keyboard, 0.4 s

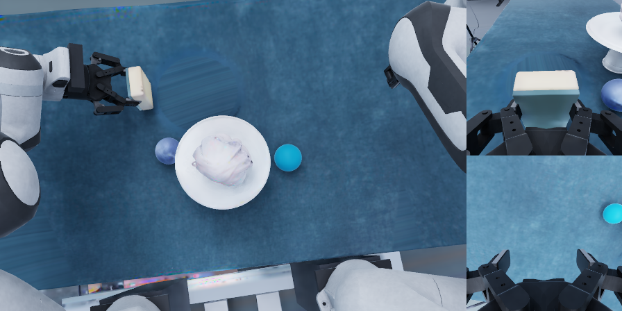R 332 723 318, 0 100 0, -95 0 -31, 85. L -225 899 365, 82 56 12, 13 3 -99, 56. Camera 994, 0 97 22, 100 0 0

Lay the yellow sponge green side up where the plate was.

L> r4 x40
